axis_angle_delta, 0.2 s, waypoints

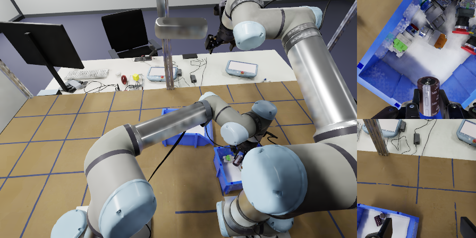R 579 -243 547, 50 0 -87, 9 -99 5, 88. L 234 -309 199, -4 5 -100, -70 -71 0, 27. Camera -125 -33 915, 66 -1 -75, -5 -100 -3

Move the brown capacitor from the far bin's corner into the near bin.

right position: 0.0 0.0 0.0; gripper: 8.8
left position: 0.0 0.1 -1.7; rotation: -0.84 0.35 -0.42 0.1; gripper: 0.0
